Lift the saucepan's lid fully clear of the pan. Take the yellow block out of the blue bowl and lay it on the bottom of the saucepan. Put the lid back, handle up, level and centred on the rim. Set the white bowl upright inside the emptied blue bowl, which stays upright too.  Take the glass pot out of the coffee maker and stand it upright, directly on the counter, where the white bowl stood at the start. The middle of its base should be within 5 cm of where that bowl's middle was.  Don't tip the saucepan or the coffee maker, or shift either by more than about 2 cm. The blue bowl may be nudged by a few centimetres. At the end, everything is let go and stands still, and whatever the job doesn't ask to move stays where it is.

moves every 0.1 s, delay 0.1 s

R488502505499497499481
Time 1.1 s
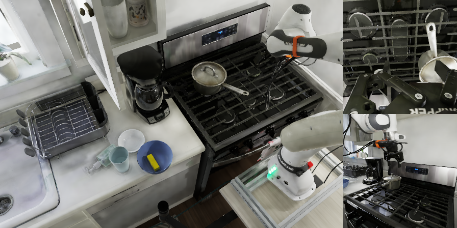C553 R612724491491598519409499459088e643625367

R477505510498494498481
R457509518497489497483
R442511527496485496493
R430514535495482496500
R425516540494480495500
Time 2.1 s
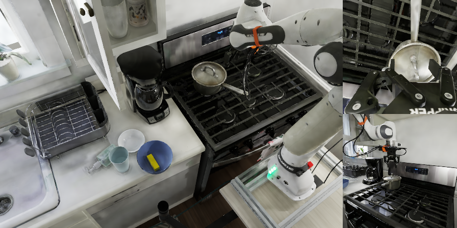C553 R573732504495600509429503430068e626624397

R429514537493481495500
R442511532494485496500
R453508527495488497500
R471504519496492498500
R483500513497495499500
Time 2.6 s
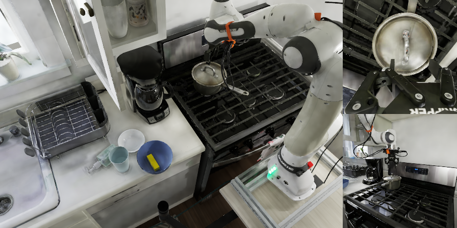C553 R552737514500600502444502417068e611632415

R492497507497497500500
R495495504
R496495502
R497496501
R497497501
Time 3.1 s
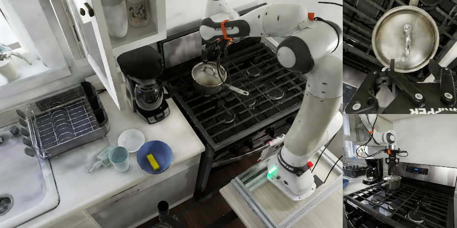C553 R549737516501600501447501416068e608634418

R499499501
hold
hold
hold
hold
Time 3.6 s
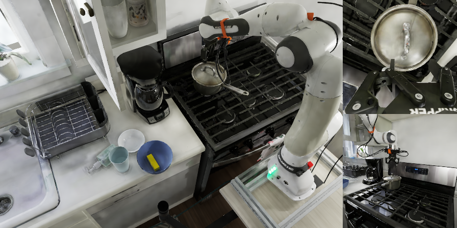C553 R548737516500600499447500415068e608634419

hold
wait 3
R508507496
R516515493
R516530492
R513541493
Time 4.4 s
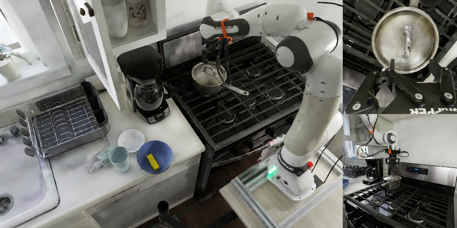C553 R550739516501600498447499415068e608635419

R506540495
R502535496
R500527498
R499520499
R499513499503500502500
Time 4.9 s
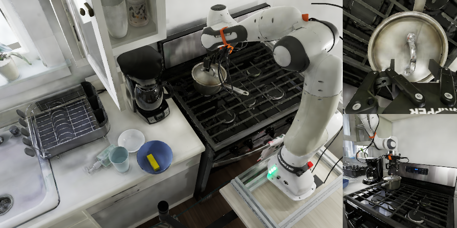C553 R553751515502600498447499415068e607636421

R499507499503500502500
R499504499
R499502499
R499502498
R499502498
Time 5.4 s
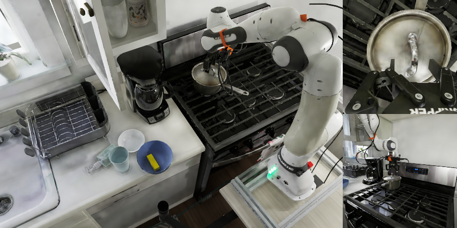C553 R553753515501600498447499415068e606637422

R500502497
R500500497
R500498497
R500497497
R500497497
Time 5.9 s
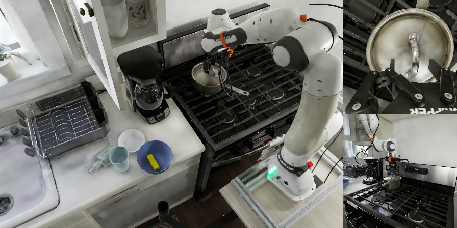C553 R553754515500600500447500415068e607636422

R500498498
hold
hold
hold
hold
R499501501499500499460
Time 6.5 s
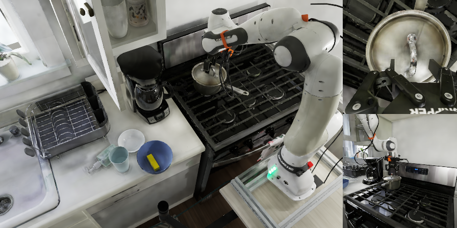C553 R553753514500600500447500415068e607636421

R499501501500500499460
R499501501500500499460
R500501501500500499460
R500501501500500499460
R500501502500500499463
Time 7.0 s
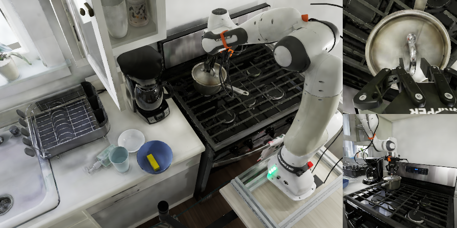C553 R553753514500600500447500415034e607636421

R500501502500500499472
R500501502500500499481
R500501501500500499487
R500501501500500499487
R500501502500500499487
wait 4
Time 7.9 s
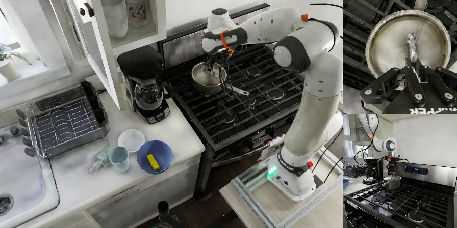C553 R553753514500600500447500415013e607636421

R500486501
R501472500
R501454486
R502439472
R504445445
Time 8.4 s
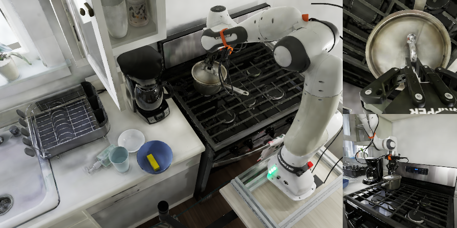C553 R552749514502600499447500415013e608635419

R507458423
R511475406
R515486397
R517491396
R517492399502501503490
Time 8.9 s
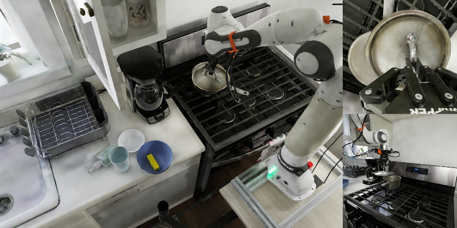C553 R552739490503600497447499415013e617627403

R517499405503501504490
R516506410504501504490
R514525431504501504490
R511541450503501504490
R509555471503502505490
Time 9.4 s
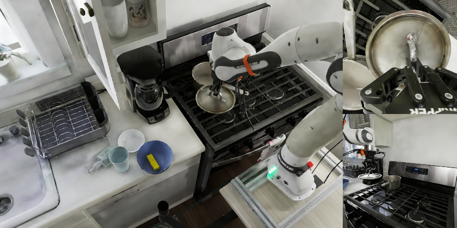C553 R555743459504600498448500415013e627623387

R506563485502502504490
R503563493501502504490
R501561497501501503490
R499548500
R499536501
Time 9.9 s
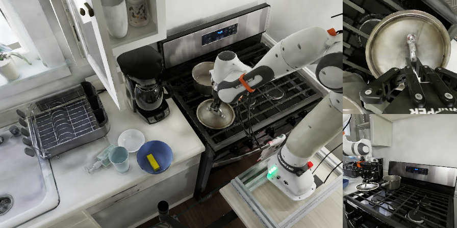C553 R557766453502600499448500415013e622624392

R500524502
R500516503
R501507503502501502490
R501501503502501502490
R502499503
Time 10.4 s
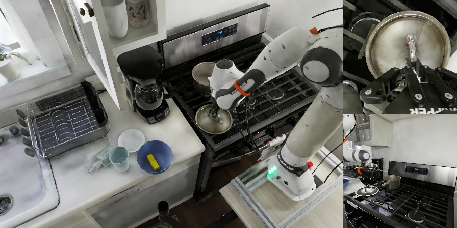C553 R556775453502600498448500415014e615626399

R502499503
R502499503
R502499502
R503499500
R503500499
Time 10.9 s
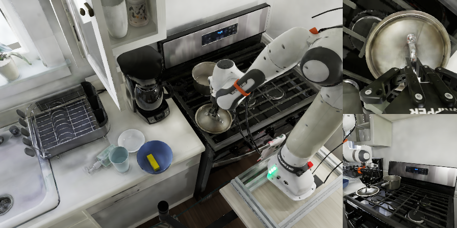C553 R556775454501600499447500415014e615626400

R503500498
R503499498
R503499498
R503499498
R503500498
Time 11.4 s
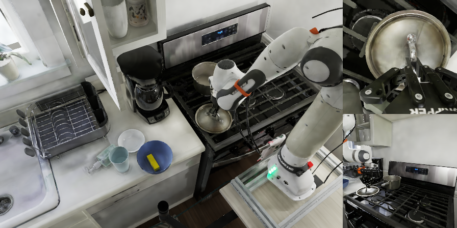C553 R556775454500600500447500415014e615626400

R502500498
R501499498
hold
hold
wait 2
R499499499500500500523
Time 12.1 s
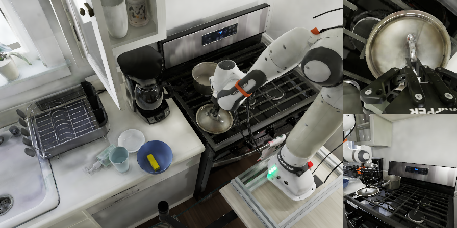C553 R557775454500600500447500415014e616626399

R499499499500500500523
R499499499500500500523
R499499500500500500514
R500500500500501500505
R500500500
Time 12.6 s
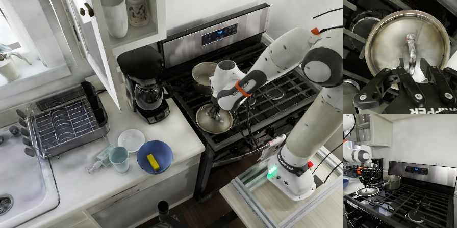C553 R557775453500600500447500415037e616626399

hold
hold
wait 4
R499487500
R499473500
R488454493500503500514
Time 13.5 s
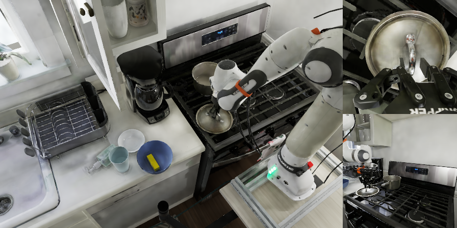C553 R557774453500600500446500416036e617625398

R477440486500507500514
R457451471500509501512
R442467458499510502500
R432489449498511502500
R429504447497511501500
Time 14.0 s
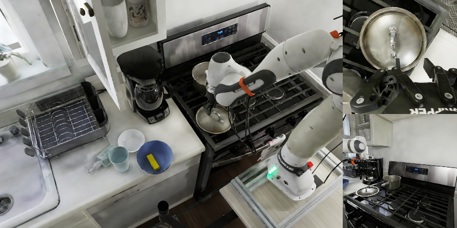C553 R549759448501600502440502420050e624623388

R427512449497512500500
R425517451496512500500
R423519453496512500500
R422520454497511499500
R421520454497511499500
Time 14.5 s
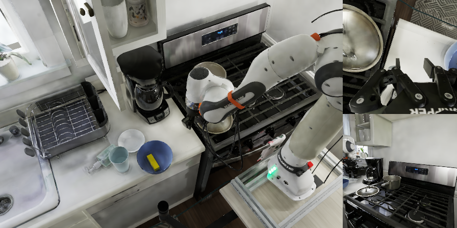C553 R523759425499600502429501430050e614625390

R421520453497511499500
R421521453497511499500
R421521453497511499500
R424521455497511498500
R426521457497510498500
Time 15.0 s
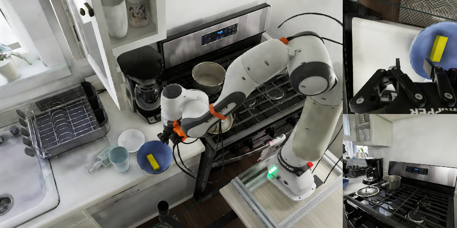C553 R497763406499600502420500440050e597631395

R438519465498508498500
R448518473498507498500
R465515486498505498500
R477513496499503499500
R486510502
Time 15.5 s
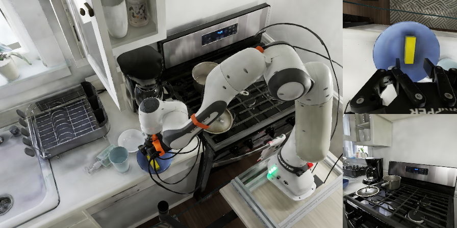C553 R480766393499600500415500448050e584639397

R491509502
R493508501
R494507499
R495507499
R496506499
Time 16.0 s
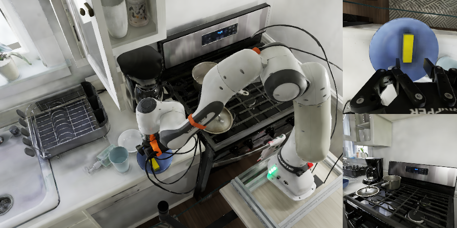C553 R478767394500600500414500449050e582641397

R497503500
hold
hold
R501498500
R502499500
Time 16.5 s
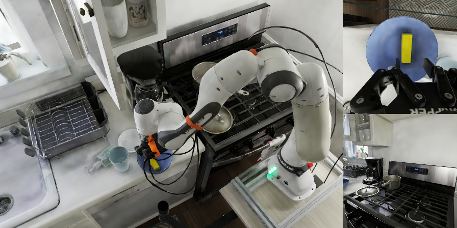C553 R477768394500600500414500449050e579643398

R502499500
R502499500
R502499500
R502499500
R502499500
R502499500
R502513499
R502527499
R502544498
R499556497
R497554497
R495547497
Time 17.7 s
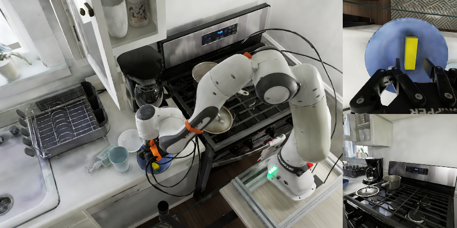C553 R479778394502600501414502448050e576646398

R494534498
R492525498
R491515499
R491509499
R490505499
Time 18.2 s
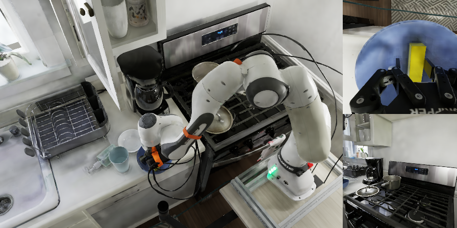C553 R480789393502600500415502448050e571651399

R490504499
R491504500
R491504500
R493504500
R495504499
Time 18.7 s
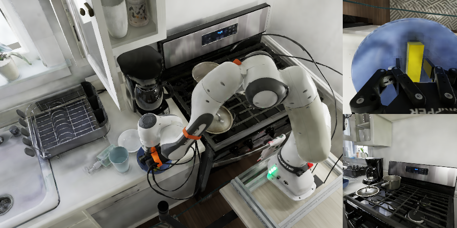C553 R479790393501600500414501448050e571651399

R497503499
hold
hold
hold
hold
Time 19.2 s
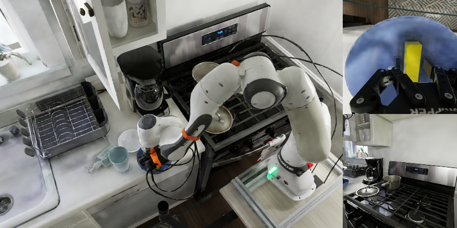C553 R477791393500600500414500449050e570652399

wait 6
R501499501500499500460
R501499501500499500460
R501499500500499500460
R501499500500499500463
R501499500500499500472
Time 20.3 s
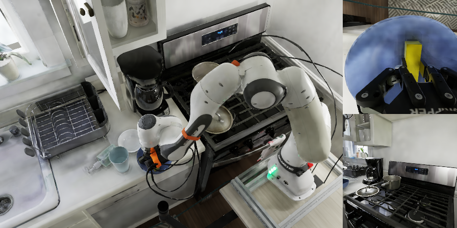C553 R477791393500600500414500449028e570652399

R501499500500500500474
R501499500500500499474
R501499500500500500474
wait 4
R501484500
R501469500
R502444500500498499490
R505425498499496498490
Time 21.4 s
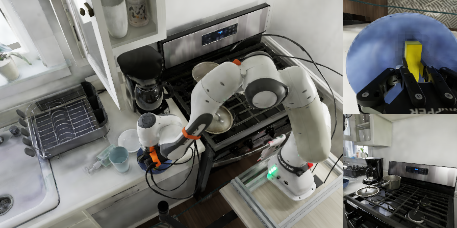C553 R476787394499600501414500448027e572650399

R512414505498494498490
R519412515497492499490
R533432536497492499490
R546453553497492498490
R555475565498492498490
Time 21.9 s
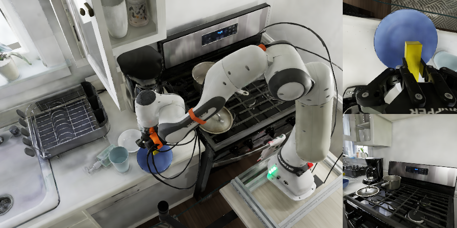C553 R479758401499600502419500441027e586638397

R558488568497492498490
R558493568497492499490
R556493567497493499490
R553491566498493500490
R551490566498492501490
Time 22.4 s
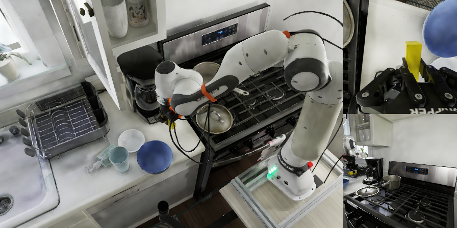C553 R498752430502600502425502434026e599631400

R550490565498492502490
R549490566498492502490
R548490567498492502490
R547491567498492502490
R546492567498492502490
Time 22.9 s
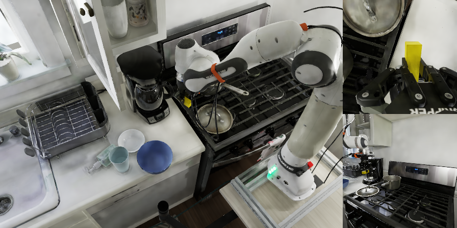C553 R518749459501600502431502427026e607629402

R545492567497493501490
R544493568497493501490
R541493569497493501490
R539496571497492501490
R538501573497491501490
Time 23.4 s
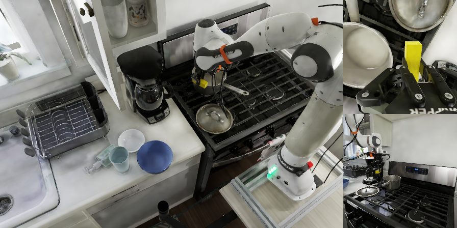C553 R538745487501600503438503422026e611629407

R535511572496491501490
R532519571496491501490
R520537554496494501490
R508552538496496501490
R496564521497498502490
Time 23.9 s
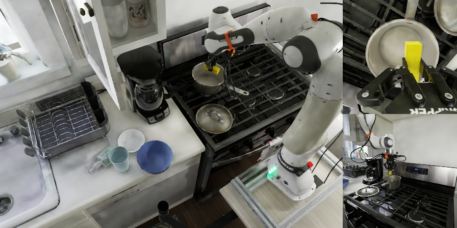C553 R554747509502600502445503417026e611632416

R489570513498498502490
R489568509
R490564507
R491550507
R492538507
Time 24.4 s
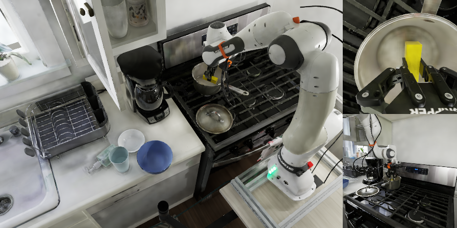C553 R555772513502600500447501415026e605641428

R492528507
R492522508
R492515508
R493511508
R493508507
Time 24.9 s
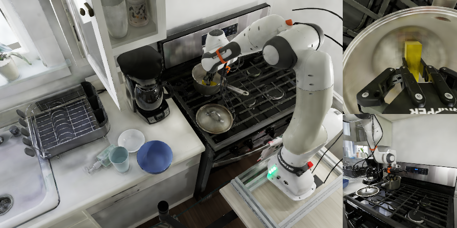C553 R555780513502600500447501415026e603644432

R493506507
R493506507
R493506507
R494506505
R495505503
